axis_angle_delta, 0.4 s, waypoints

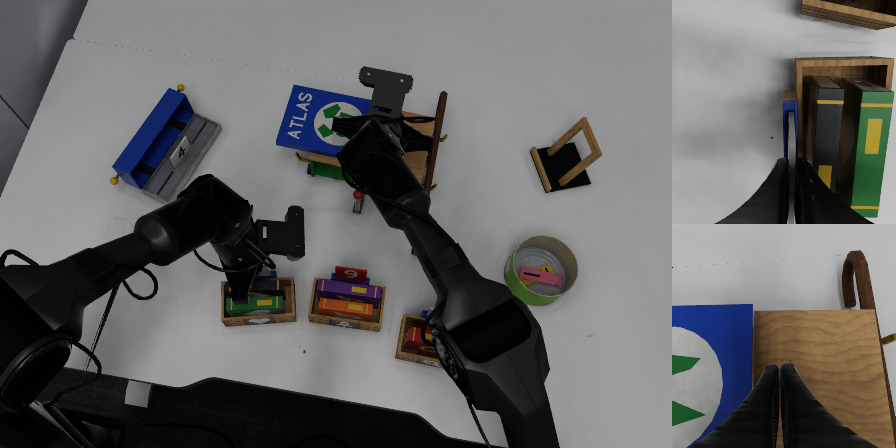R 535 -21 143, 66 -4 -75, -6 -100 1, 0. L 288 139 92, 3 -5 -100, -97 -24 -2, 2. Camera 30 -37 944, 38 7 -92, 19 -98 0

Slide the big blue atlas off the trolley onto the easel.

right rotation: -0.56 0.57 -0.60 0.1; gripper: 0.0
left position: 0.4 -0.4 -0.6; rotation: 0.86 0.51 -0.02 4.2; gripper: 0.0
